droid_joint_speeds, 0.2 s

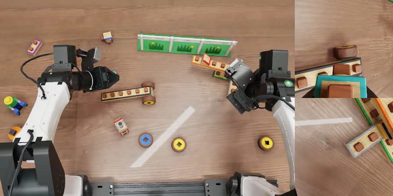R joints -5 76 63 -59 -7 -45, 294 -262 167, 36 4 -93, 62 -76 20, 78. L joints 1 91 61 -34 41 -10, 357 145 145, 34 -66 -67, -11 -73 67, 31. Camera 20 38 903, 33 -1 -94, -2 -100 0

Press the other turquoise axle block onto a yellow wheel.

[0.00, 0.00, 0.00, 0.00, 0.00, 0.00, 0.17, -0.35, -0.01, 0.07, -0.23, -0.08, -0.56, 1.00]
